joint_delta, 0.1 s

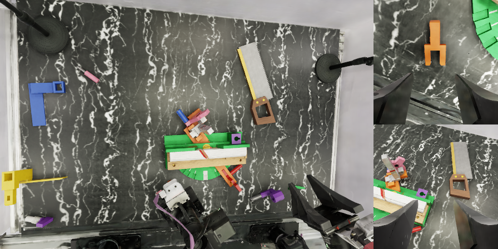R joints 19 45 45 -15 -2 0, 286 -199 270, 91 34 -24, 36 -93 0, 50. L joints -59 95 65 -61 -20 -89, 166 76 60, 28 18 -94, 50 -86 -1, 56. Camera 458 179 723, -6 -18 -98, 2 -98 18

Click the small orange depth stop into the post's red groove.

L516511474542507512501
